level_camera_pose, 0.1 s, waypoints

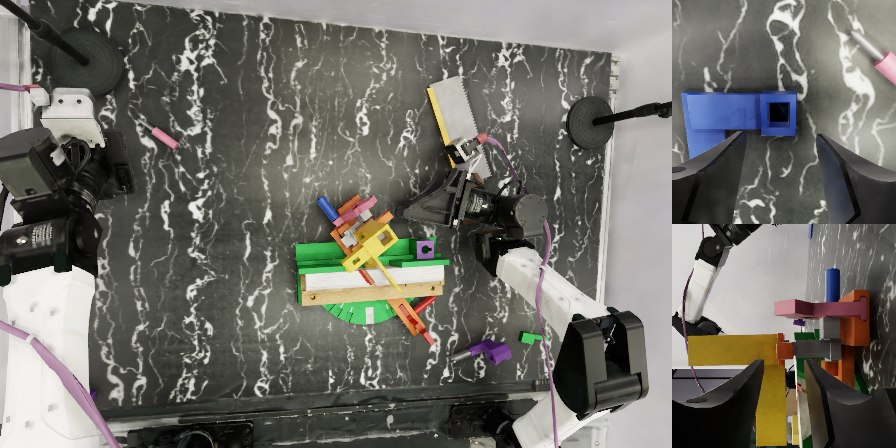R 241 639 -18, -97 1 23, 1 100 1, 32. L -261 677 57, -11 81 57, 99 10 5, 53. Camera 723, 18 98 -7, 98 -18 0
R560660246403501523501600501032 L435669264489581557599510505053

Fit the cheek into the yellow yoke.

L434671267490580559599509505054
